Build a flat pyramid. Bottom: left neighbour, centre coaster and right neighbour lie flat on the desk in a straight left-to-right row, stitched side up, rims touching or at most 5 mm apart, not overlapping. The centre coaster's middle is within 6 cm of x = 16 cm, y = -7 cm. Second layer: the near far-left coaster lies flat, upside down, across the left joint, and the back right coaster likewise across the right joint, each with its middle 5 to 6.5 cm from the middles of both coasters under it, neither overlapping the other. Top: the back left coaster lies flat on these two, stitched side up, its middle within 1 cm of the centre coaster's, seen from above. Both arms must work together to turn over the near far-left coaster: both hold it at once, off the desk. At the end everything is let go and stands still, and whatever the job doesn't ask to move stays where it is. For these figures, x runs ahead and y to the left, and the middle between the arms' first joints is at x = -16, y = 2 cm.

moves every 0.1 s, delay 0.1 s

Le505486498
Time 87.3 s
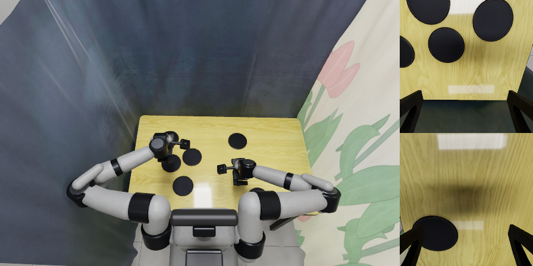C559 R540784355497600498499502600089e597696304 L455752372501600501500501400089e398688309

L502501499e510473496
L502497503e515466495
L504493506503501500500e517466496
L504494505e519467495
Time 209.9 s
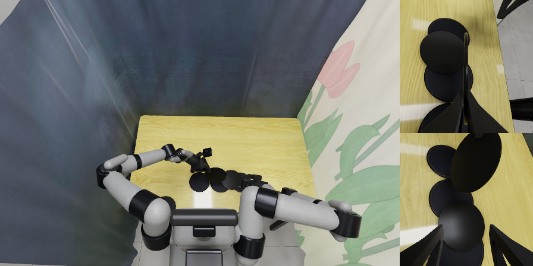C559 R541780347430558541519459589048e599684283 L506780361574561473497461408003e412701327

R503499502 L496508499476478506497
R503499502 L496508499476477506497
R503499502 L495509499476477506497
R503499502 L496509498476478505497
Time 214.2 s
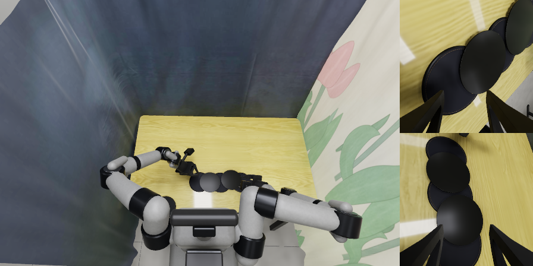C559 R540781347434562542515456588048e599684283 L486799366561579488570440462044e413705328

R440504496508487483500 L480483523518527505500
R430504493509485484500 L473486521517527509512
R430507490508485485500 L470488519516527512512
R432511483507484491500e492541545 L465491514513526515517
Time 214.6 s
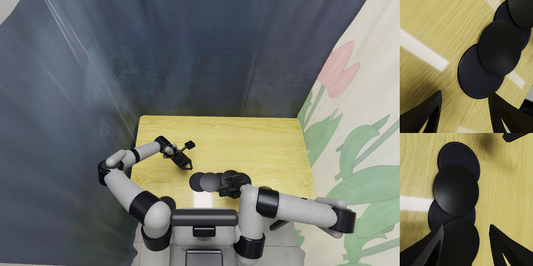C559 R519784346445573540488445583048e600692288 L477793374548587486552459425052e414695328

R431513477506483497500e484541552 L464492513512525516512
R439514481508482501500 L463492514513525517518
R440515480508483505500 L462493513513526517512
R440522466504483507500 L464493512512524516516
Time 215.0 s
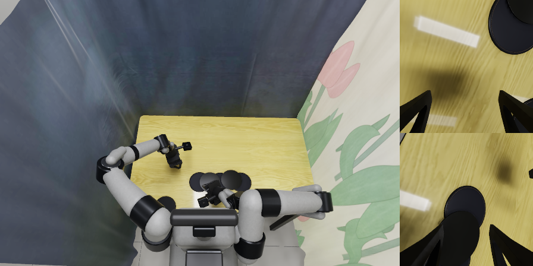C559 R495789338440572535468438572048e595709305 L461791379521597490527484405073e417687327

R440524463502483507500 L468492511511522515510
R440521467503484507500e465547528 L477493509508516511509
R441520465503483507500e461545524 L486495506505510507500
R445518467503484506500 L496497503502505503500
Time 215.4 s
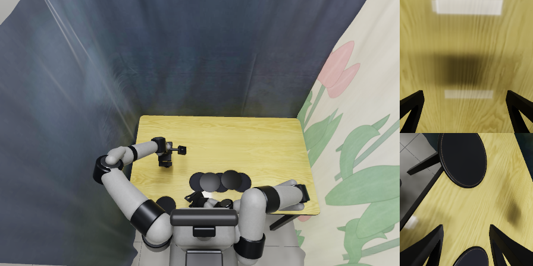C559 R473799326428565524458432559048e584727316 L449790383502600500503500400087e418681324

R449516470503486506500
R463511476501489504500 L502498501
R476508481500493503500 L501498501
R489504490499496501500 L500498501
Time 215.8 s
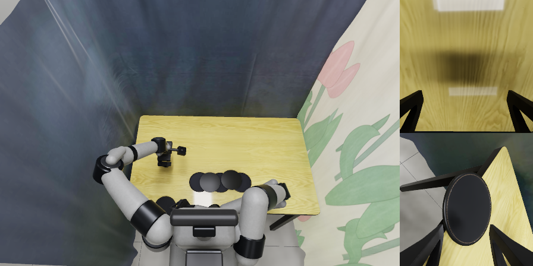C559 R457804318421560515454426549048e573739321 L448789383500600500500500400088e418681324

R495503493
R497500496
R498500497
R498500496
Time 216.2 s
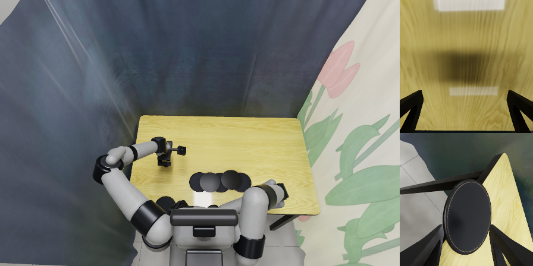C559 R455805317420559514453426548048e571741321 L448789383500600501500501400088e418680324

R498501497
R499500498
R500501498
hold
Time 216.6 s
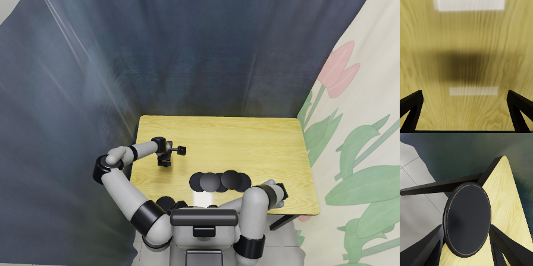C559 R455805316420559513453426548048e571741321 L448789383500600501500501400088e418680324

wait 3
R502510500
R503519499
R499521500
R492514502
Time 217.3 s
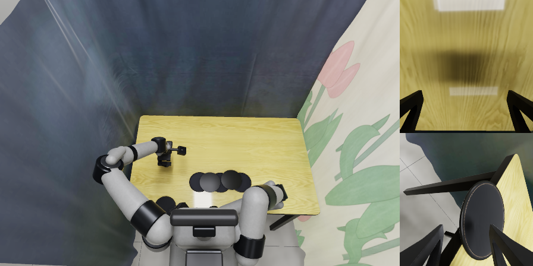C559 R457811315422561512451428549048e570743320 L448789383500600501500501400088e418680324

R485505504
R482501504
R481498504
R482499504
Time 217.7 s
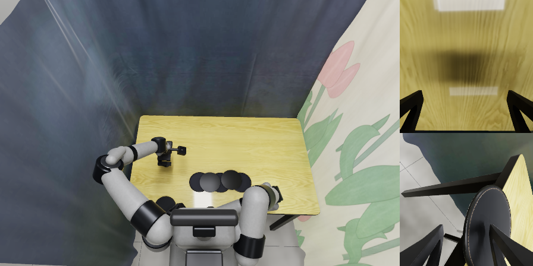C559 R452814316421560512452427548048e567747320 L448789383500600501500501400088e418680324

R489492503501501500490
R495485503501501500490
R498480502501500501482
R499480503501500501489
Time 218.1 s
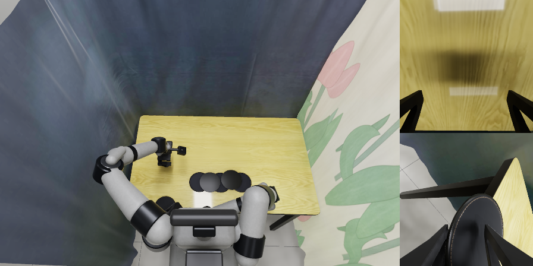C559 R447811316420559512453427549035e564748320 L448789383500600501500501400088e418680324

R501483505501501499484
R499483505501500499491
R496482506501500500488
R496483509501500500493
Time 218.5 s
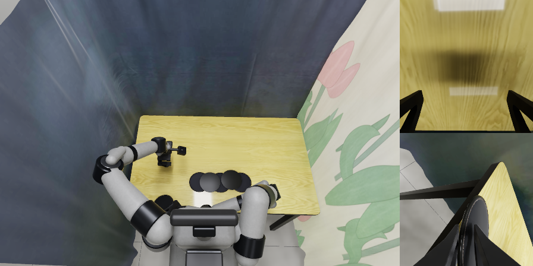C559 R446805317420559512452427548014e565745322 L448789383500600501500501400088e418680324

R495483509501500500488
R495483510501501500491
R498491507501501500494
R501499503
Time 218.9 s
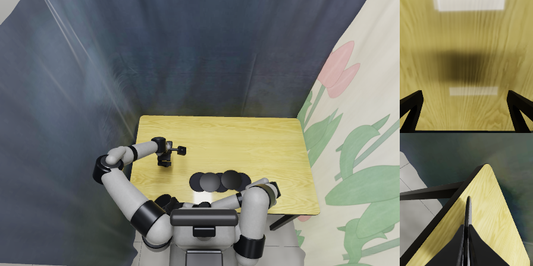C559 R444797319419558512454425548004e565743324 L448789383500600501500501400088e418680324

R509496509
R515489516
R521487522
R518485523
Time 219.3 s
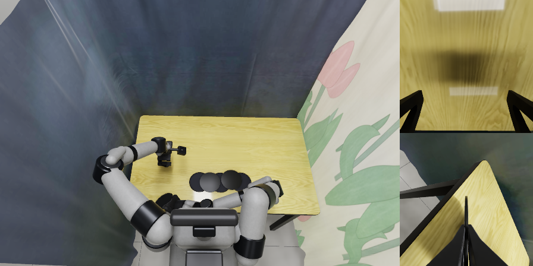C559 R447796322420559512453426549004e567740324 L448789383500600501500501400088e418680324

R510489513
R504495506
R501497502
R500497501
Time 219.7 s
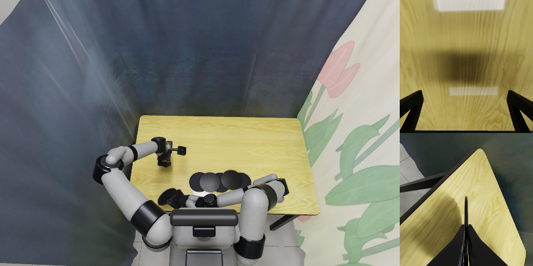C559 R451793326420559513453426548003e571735325 L448789383500600501500501400088e418680324

R500497502
R500498502
R500498501
hold
hold
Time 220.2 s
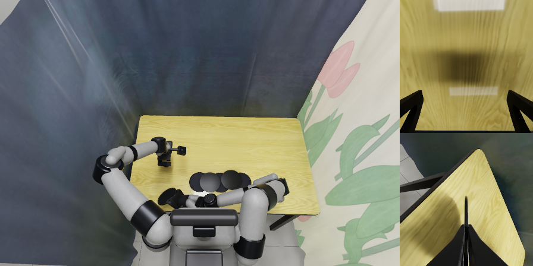C559 R451792326420559513453426548004e572735325 L448789383500600501500501400088e418680324

hold
hold
R512494507
R523488512
R542487521500499499497
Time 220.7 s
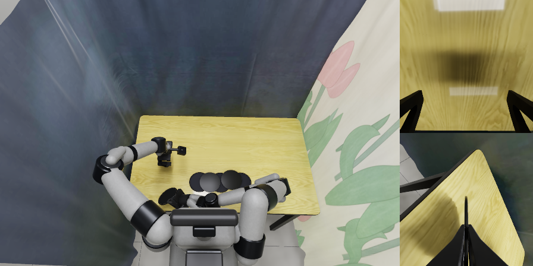C559 R453791327420559512453426548004e574732324 L448789383500600501500501400088e418680324

R554489524500497499497
R564495528500496497497
R565498528500496497497
R565498526499495498497
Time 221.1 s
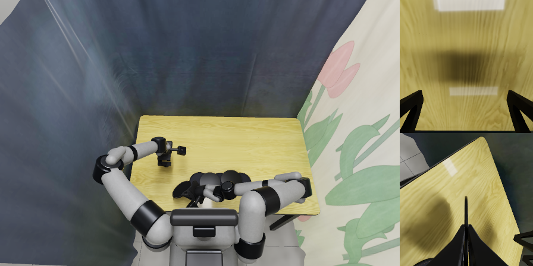C559 R473786335420560505449427546004e587715318 L448789383500600501500501400088e418680324

R567501527499496497497
R566500527499496498497
R564499525499495498497
R559499523499495498497
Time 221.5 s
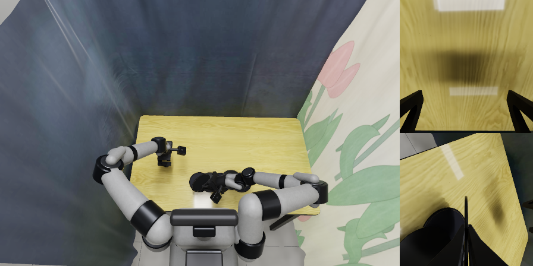C559 R499786344422562497443430542004e593702311 L448789383500600501500501400088e418680324

R554498521500496499497
R537499515500497500497
R524501509
R509508503
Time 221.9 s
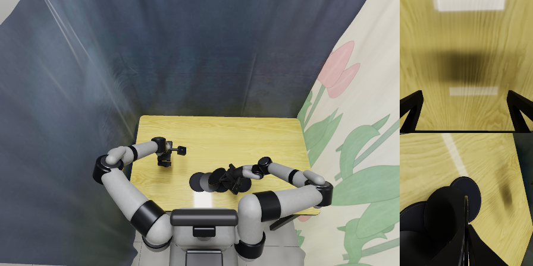C559 R518786351423564493439431540004e594698309 L448789383500600501500501400088e418680324

R502516500
R500514500
R497507496
R498502499
